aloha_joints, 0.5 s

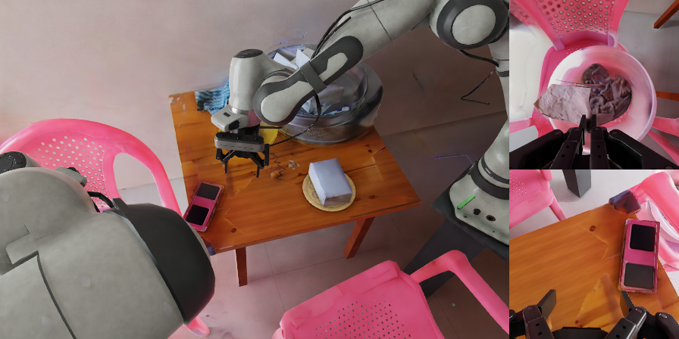R joints 18 41 26 -96 3 134 -95, 487 9 93, -19 27 -95, 77 64 3, 88. L joints -22 11 19 -132 -12 151 26, 565 448 144, 15 -6 -99, -34 -94 0, 9. Camera -9 397 947, 45 -40 -80, -66 -75 0
[-0.382, 0.198, 0.339, -2.300, -0.208, 2.631, 0.447, 0.10, 0.311, 0.708, 0.448, -1.680, 0.046, 2.339, -1.665, 0.99]

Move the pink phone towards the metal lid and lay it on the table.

[-0.245, 0.505, 0.153, -2.262, -0.443, 2.899, 0.638, 0.00, 0.415, 1.041, 0.417, -1.126, 0.070, 2.133, -1.584, 1.00]
